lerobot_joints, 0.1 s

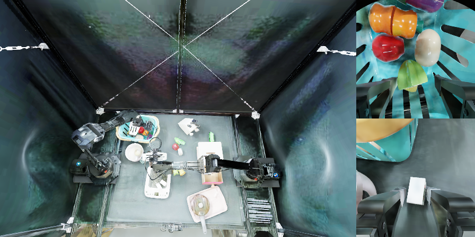R joints 1 61 -53 -41 74 99, 122 157 28, 64 16 -75, 8 -99 -15, 29. L joints 52 9 27 5 68 54, 244 306 58, -14 21 -97, -99 7 15, 57. Camera -208 12 1220, 44 -1 -90, 2 -100 2
{"right_j1.pos": 0.6, "right_j2.pos": 61.2, "right_j3.pos": -52.9, "right_j4.pos": -41.1, "right_j5.pos": 74.4, "right_j6.pos": 99.3, "right_grip.pos": 49, "left_j1.pos": 51.6, "left_j2.pos": 8.9, "left_j3.pos": 26.7, "left_j4.pos": 5.2, "left_j5.pos": 68.1, "left_j6.pos": 53.6, "left_grip.pos": 97}

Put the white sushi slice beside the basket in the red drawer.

{"right_j1.pos": 0.6, "right_j2.pos": 60.7, "right_j3.pos": -51.8, "right_j4.pos": -41.2, "right_j5.pos": 73.9, "right_j6.pos": 99.5, "right_grip.pos": 48, "left_j1.pos": 51.6, "left_j2.pos": 8.9, "left_j3.pos": 26.7, "left_j4.pos": 5.2, "left_j5.pos": 68.1, "left_j6.pos": 53.6, "left_grip.pos": 98}
